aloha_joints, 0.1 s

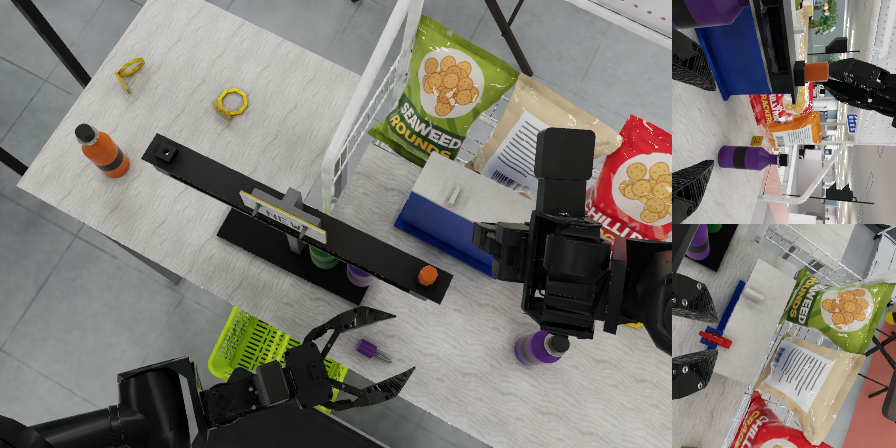R joints -87 -42 83 -106 -143 46 -68, 479 -68 227, 38 16 -91, 39 -92 0, 30. L joints 21 35 -38 -114 10 -12 3, 314 -25 108, 72 -68 -11, -69 -73 1, 73. Camera 208 27 975, 23 12 -96, 46 -89 0
[0.365, 0.616, -0.667, -1.993, 0.168, -0.203, 0.059, 0.78, -1.523, -0.735, 1.448, -1.844, -2.502, 0.796, -1.182, 0.32]

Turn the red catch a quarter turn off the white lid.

[0.434, 0.653, -0.638, -2.041, 0.158, -0.206, 0.108, 0.78, -1.524, -0.728, 1.450, -1.813, -2.500, 0.820, -1.165, 0.31]
